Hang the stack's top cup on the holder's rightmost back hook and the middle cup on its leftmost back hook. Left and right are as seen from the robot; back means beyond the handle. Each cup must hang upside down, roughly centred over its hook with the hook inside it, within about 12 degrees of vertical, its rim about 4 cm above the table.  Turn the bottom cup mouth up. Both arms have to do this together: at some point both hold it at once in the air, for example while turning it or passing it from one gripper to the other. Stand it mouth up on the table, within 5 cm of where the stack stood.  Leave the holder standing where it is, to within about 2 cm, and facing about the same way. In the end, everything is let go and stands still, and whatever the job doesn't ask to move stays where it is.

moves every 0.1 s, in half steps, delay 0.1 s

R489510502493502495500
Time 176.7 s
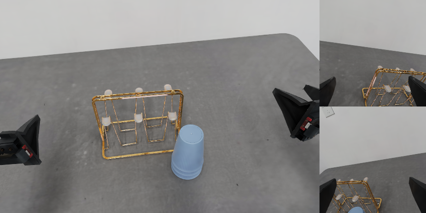C548 R551576326453510588584535542091 L434582316517519597595470490091

R479520507485502490500
R472534512476506484500
R465540515473510479500
R463544516469512477500
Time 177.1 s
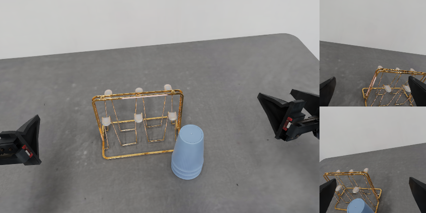C548 R545581327453523585586532539091 L434582316517519597595470490091

R465544517469512477500
R463544514469512479500
R461544514469510481500
R461544514469510481500
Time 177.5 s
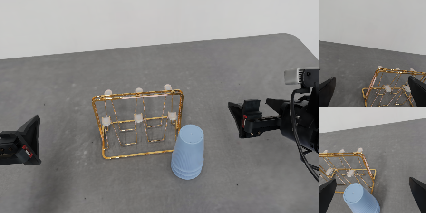C548 R535591330463550579593524528091 L434582316517519597595470490091

R460542512467510478500
R458544511467508478500
R458546511467508478500
R458544509469508479500
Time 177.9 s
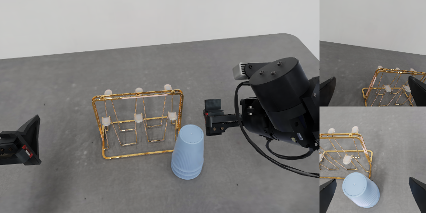C548 R526599333476570567597515520091 L434582316517519597595470490091

R460540508471508481500
R475528504480506489500
R481522503482506489495
R479520505483504489495
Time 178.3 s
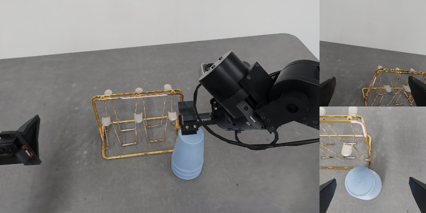C548 R520605334484580557598508516090 L434582316517519597595470490091

R479524503483504489500
R486518502485504492500
R489512502489504494500
R490512500491502494500
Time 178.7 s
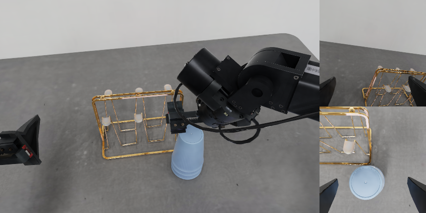C548 R516608335490586550599503514086 L434582316517519597595470490091

R492512501493502495500
R491512503493502495500
R489512502491504492500
R492510501493502495500
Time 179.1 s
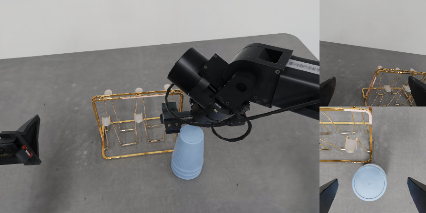C548 R514610336494589545599501513086 L434582316517519597595470490091

R498508500494502497500
hold
hold
hold
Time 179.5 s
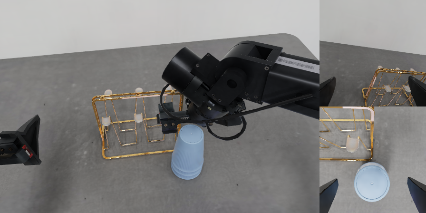C548 R514611335494590544599500513086 L434582316517519597595470490091

hold
hold
hold
hold
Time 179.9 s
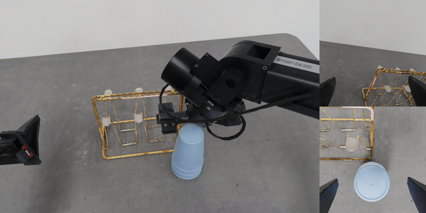C548 R514611335495590543599500512086 L434582316517519597595470490091

R500508500492500499500
R498518500482500497500
R498534500474500496500
R498542498472498496500
R499548496482496497494
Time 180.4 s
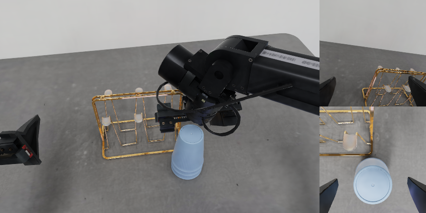C548 R513616336497595531599499511086 L434582316517519597595470490091

R499550496492496499494
R498536498
R498520502
R498508502500498500465
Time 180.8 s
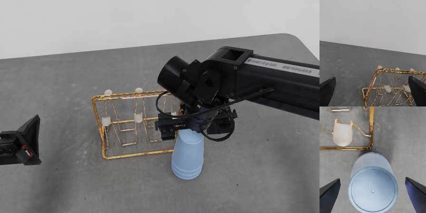C548 R513622335498596527599499512081 L434582316517519597595470490091

R500506500500500500465
R500504498500500500478
R500504498500498500486
R500504498500498500486
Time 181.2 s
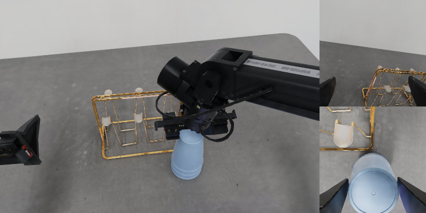C548 R513623336497596528599500512060 L434582316517519597595470490091

R500504498500498500486
R500482498
R500458498
R500432498
R503422496
R505414493
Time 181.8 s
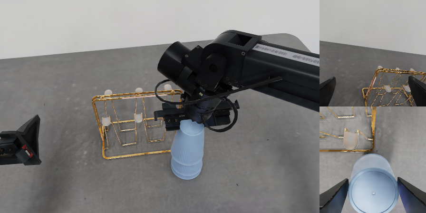C548 R513613336496596528599501512060 L434582316517519597595470490091

R509410491500498498490
R514404490509500508490
R517400493518500515490
R506420523520500513490
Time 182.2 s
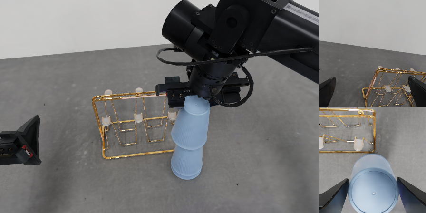C548 R514592335490594533599506512060 L434582316517519597595470490091

R493446554517500511490
R487468567513500506490
R483478570513498506490
R480482572513496506490
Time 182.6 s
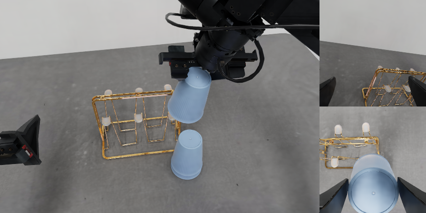C548 R512584344485590541599511511060 L434582316517519597595470490091

R478486575513496506490
R476492573513496506490
R477496565511498506490
R481498556509498506490
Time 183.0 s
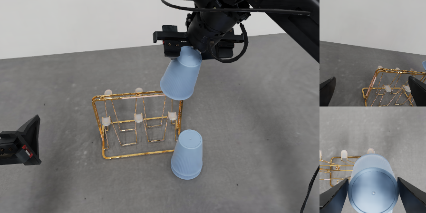C548 R509582360482586548598514512060 L434582316517519597595470490091

R483498546508498503490
R486498534508498503490
R488500526506498503490
R490500525506498503490
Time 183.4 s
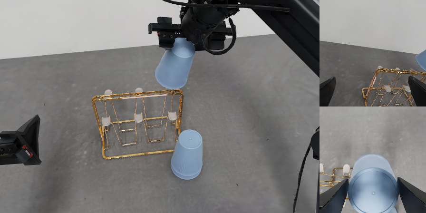C548 R507582366480584551598515513060 L434582316517519597595470490091

R490500523
R491498521
R491500519504498501490
R493504517
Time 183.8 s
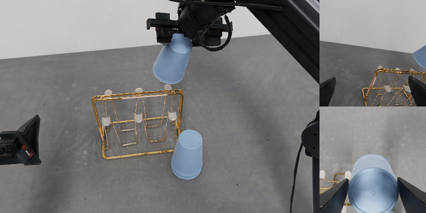C548 R505583370479583552598516513060 L434582316517519597595470490091

R493500519504498501490
R494500515
R495500507
R495500505
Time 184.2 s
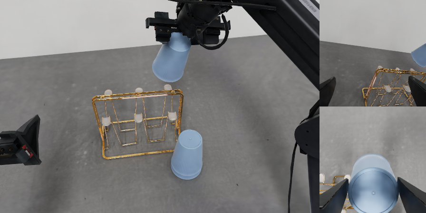C548 R505583372479582553598516513060 L434582316517519597595470490091

R495498503
R495500503
R495500503
R495500503
R495500503
R495500503
R495500503
R495500503
R495500503
R497500504
hold
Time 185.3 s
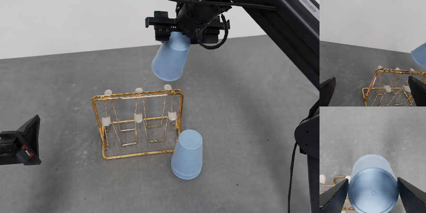C548 R505582372479582554598516514060 L434582316517519597595470490091

hold
hold
R497524504496500497490
R497544508491500494490
R497556508487500492490
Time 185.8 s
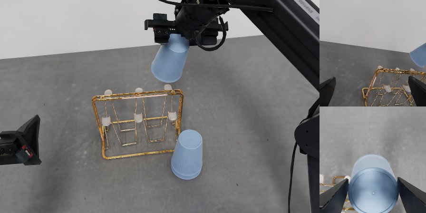C548 R504587373480583551598515514060 L434582316517519597595470490091

R497560508487500490490
R495566507485500490490
R494568509485500490490
R493570507485500490490
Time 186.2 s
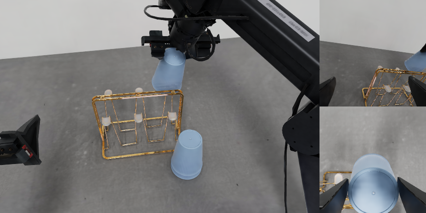C548 R503597374485588545599510513060 L434582316517519597595470490091

R493572505483500489490
R491568503485500490490
R494560499487500490490
R499542496491500492490
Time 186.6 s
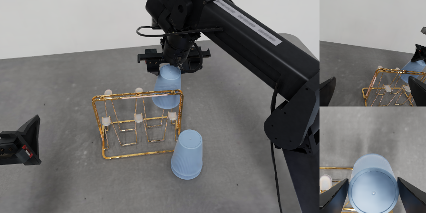C548 R502611376491593536599504512060 L434582316517519597595470490091

R499536496491500492490
R498534498493500495490
R501530496493500495490
R499522496494500497490
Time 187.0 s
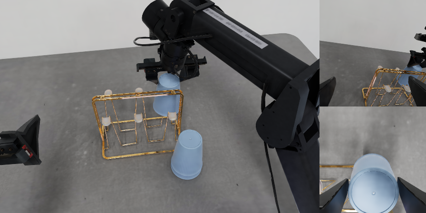C548 R501618376495595531599502512060 L434582316517519597595470490091

R498520498494500497490
R498514498
R500512498
R502512498496500497490
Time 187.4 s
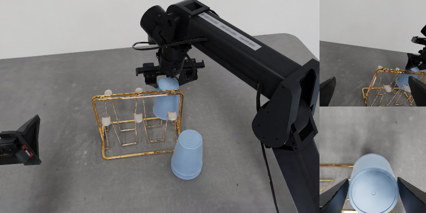C548 R501620376495595530599501513060 L434582316517519597595470490091

R500516498495500495490
R500514498495500495490
R503508496
R505504497
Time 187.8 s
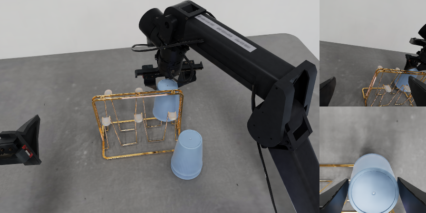C548 R501622376497596528599500513060 L434582316517519597595470490091

R503504496
R503504496
R503504496
R503504496
R505504497
R503504496
R503504496
R503504496
R503504496
R503504496
R503504496
R505504497498500498523
R505504497498500498523
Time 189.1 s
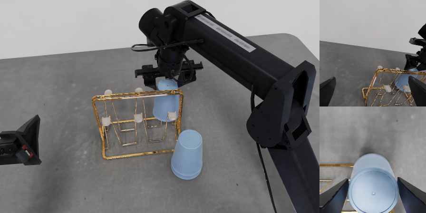C548 R501622376497596528599500513063 L434582316517519597595470490091

R503504496498502498516
hold
hold
hold
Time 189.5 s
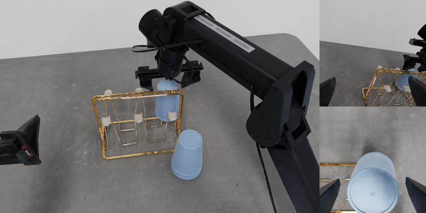C548 R501623376497596527599499513082 L434582316517519597595470490091

hold
R502472500506500503500 L523508506493502503500
R502446500509500508500 L545518511485502506500
R505422497515498510500 L556526515478500509500
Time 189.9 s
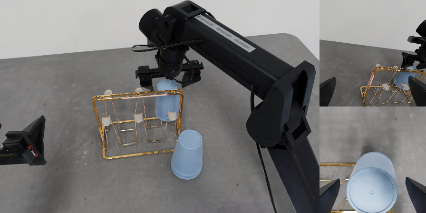C548 R501620376496596529599500512082 L439583317519524595595471488091

R508414491518498513500 L556526517478498511500
R510422489518498511500 L554526517478498511500
R531450483519494509500 L554524517480498511500
R555476474517488505500 L556524517480500509500
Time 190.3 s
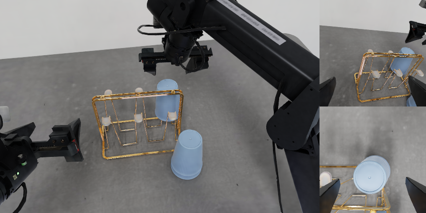C548 R504607372490592538599505514082 L451589320519539590597477490091

R563480474519486505500 L560524518478500509500
R538482490515490506500 L537514510487498506500
R534488487513488506500 L535514510487498506500
R548496477512486504500 L546518514483500507500
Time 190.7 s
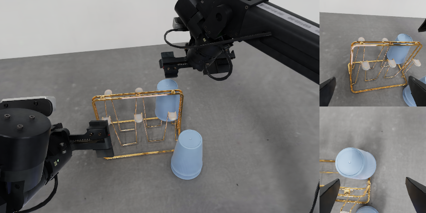C548 R515605368486588545598505520082 L460593323517549585598481491091

R563490472514486504500 L562524516478502509500
R539486484513488506500 L539518508485502506500
R537490484514486504505 L537516508487500506500
R549496475514484504505 L551518512483502507500
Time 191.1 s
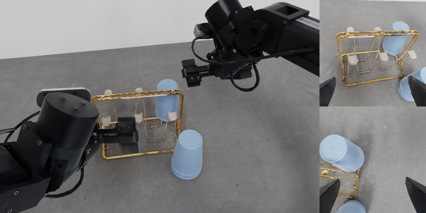C548 R525605363482585549596505527084 L469596325517560579598484491091

R562492469515484505500 L562526516478502511500
R537488482514488504500 L539520508485500508500
R535490481512488504500 L539518506487502508500
R549494475514486504500 L551520512483502507500
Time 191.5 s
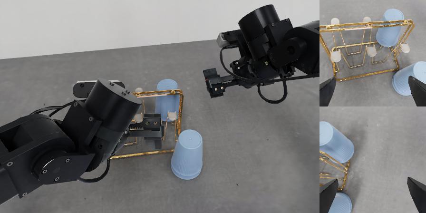C548 R535605359479582553595504532086 L478600328515568572599488491091

R564492470515484505500 L563528514478502511500
R538490480514486504500 L539522506485502508500
R534492479512484504500 L540522504485502508500
R547494473514484504500 L553524511480502509500
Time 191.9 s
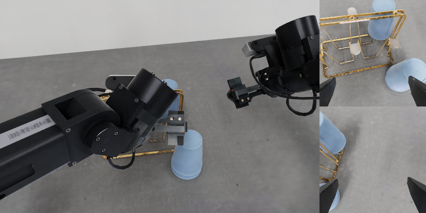C548 R547605354474578557592503538086 L488604331512577563599493490091

R562492467516484503500 L567532511476504510500
R534490479514486502500 L538526502483502507500
R519492485512486502505 L534524501485502508494
R519494485510486504505 L541522507485502508494
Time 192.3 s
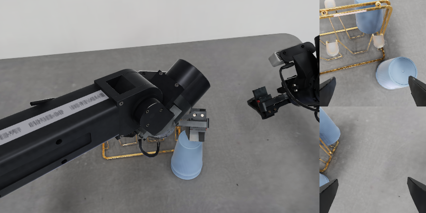C548 R556605349470575560590501543088 L498608333509584554599496489089

R521492485510488504500 L545528507482504509500
R514494486508490503500 L534524501482502509500
R508494489506492503500 L524518500487502506500
R499494492506492503500 L518518499491502507500
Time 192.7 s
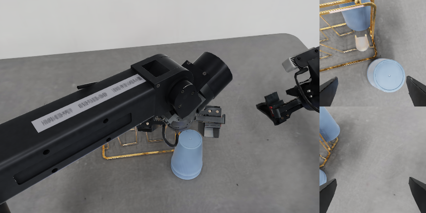C548 R561605347468573561589500546090 L506611335507588546599498488086

R495494495504494503500 L518516501491502507500
R492494497504496503500 L516516499493500505500
R494494497 L512516498493500505500
R494494497 L514514498493500505500
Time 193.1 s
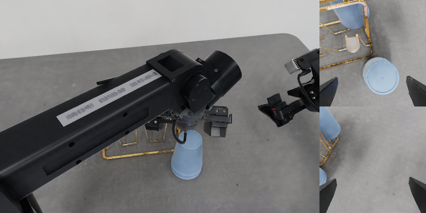C548 R561605347467572561588500547090 L509613336506590543599499487086

R494494499 L514514500493502505500
R494494499 L512514498493502505500
R494494499 L507512497495500505500
R494494499 L501510494
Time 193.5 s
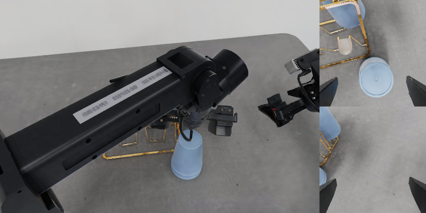C548 R561605347467572561588500547090 L511614336505591541599500487086

R494494499 L499510496
R494494499 L500508498
R494494499 L500508498
R494494499 L500508498
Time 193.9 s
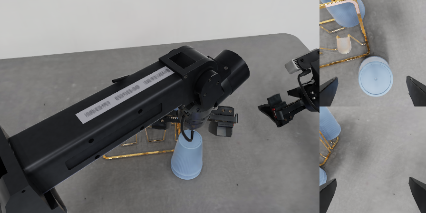C548 R561605347467572561588500547090 L511614336505591540599500487086

R496496499 L498508498
L498508498
L498508498
L498508498
L500508498
L500508498
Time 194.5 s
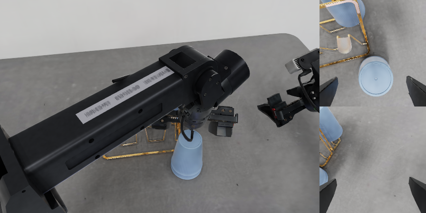C548 R561604347466571562588500548090 L511614336505592540599501487086

L500504500
hold
hold
L500514498492496501500
L503524496484492501500
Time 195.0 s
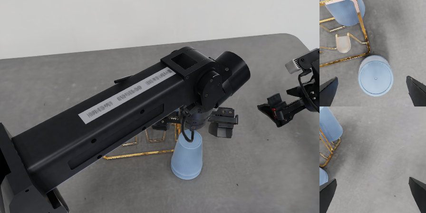C548 R561604347466571562588500548090 L512615336504592539599501487086

L503540492477490502500
L501550492477490504500
L499554494483492503494
L499552496492496501494
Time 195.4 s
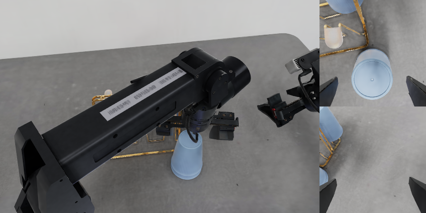C548 R561604347466571562588500548090 L513622335501596528600502492084

L500534500
L504516503
L501500504503500496464
L500500502500500498464
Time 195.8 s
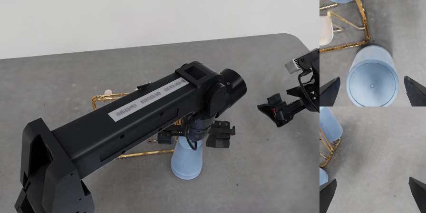C548 R561604347466571562588500548090 L513628334500597526600502493074

L500500502500500500478
L500500502500498500484
L498500502500498500484
L498500502500500500485
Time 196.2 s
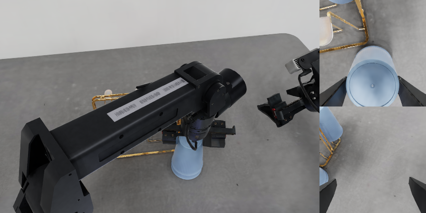C548 R561604347466571562588500548090 L513628334501596526600501493061

L498476502
L498452502
L492428497505498497490
L485420490507500495490
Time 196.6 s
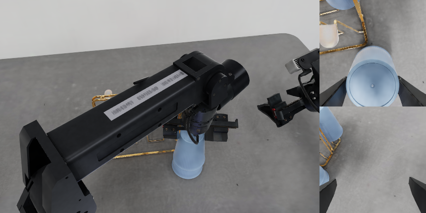C548 R561604347466571562588500548090 L513622335502596528600500493061

L482406485512500488490
L482394483517500482490
L482386483521500481490
L482388483522500479490
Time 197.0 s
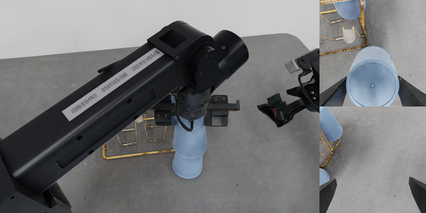C548 R561604347466571562588500548090 L510603332511593535599491493061

L456406507519496485490
L431422536518492491490
L425454551512492498490
L429470549510492502490
